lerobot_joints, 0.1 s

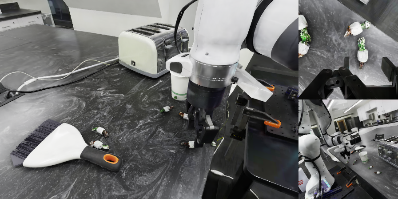R joints 26 18 9 -151 -12 170 15, 331 253 45, 0 0 -100, -51 86 0, 57. Camera 305 581 385, 35 -73 -59, -90 -43 0
{"j1.pos": 26.1, "j2.pos": 17.6, "j3.pos": 8.6, "j4.pos": -151.4, "j5.pos": -12.4, "j6.pos": 169.9, "j7.pos": 15.3, "grip.pos": 65}

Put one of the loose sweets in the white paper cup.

{"j1.pos": 27.5, "j2.pos": 20.6, "j3.pos": 6.9, "j4.pos": -150.1, "j5.pos": -13.8, "j6.pos": 171.5, "j7.pos": 15.9, "grip.pos": 51}
